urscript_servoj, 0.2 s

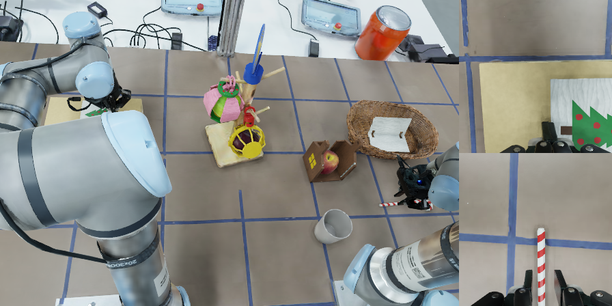R joints 47 -90 139 -139 -89 -137, 353 -516 51, 0 0 -100, 100 7 0, 25. L joints -75 -114 -95 -63 86 194, 625 385 121, -1 -8 -100, -2 100 -8, 0. Camera 1 199 954, 49 -16 -86, -8 -99 14
servoj([0.8214, -1.5792, 2.4184, -2.4216, -1.5504, -2.3830]) # right
rq_move(182) # right
servoj([-1.3043, -1.9820, -1.6536, -1.1071, 1.5058, 3.3911]) # left
rq_move(254) # left

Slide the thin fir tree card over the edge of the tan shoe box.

rq_move(180) # right
servoj([-1.3201, -1.9792, -1.6571, -1.1016, 1.4975, 3.3759]) # left
rq_move(255) # left
